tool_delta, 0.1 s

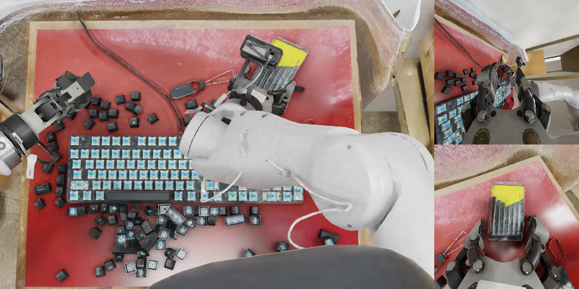R 102 990 355, 42 61 67, 88 -9 -47, 88. L -215 827 292, 68 20 70, 40 -91 -13, 35. Camera 1005, 0 97 22, 100 0 0

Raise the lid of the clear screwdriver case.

R500500500500499500501 L500500500500500500501
